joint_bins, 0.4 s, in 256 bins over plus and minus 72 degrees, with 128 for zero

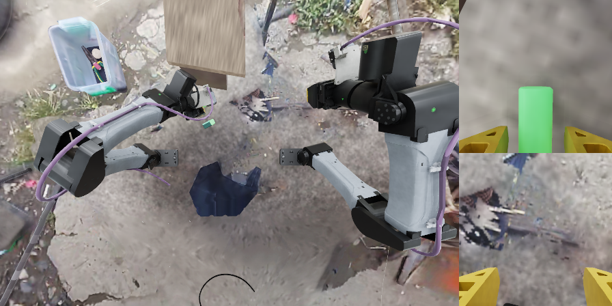R joints 14 59 73 -79 0 0, 200 -261 244, 41 10 -91, 24 -97 1, 52. L joints -37 86 37 -20 11 34, 213 113 15, 16 -36 -92, -95 -31 -5, 31. Camera 47 -6 725, -4 0 -100, -1 -100 0

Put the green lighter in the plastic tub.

128 128 128 128 128 128 145 128 128 128 128 128 128 49
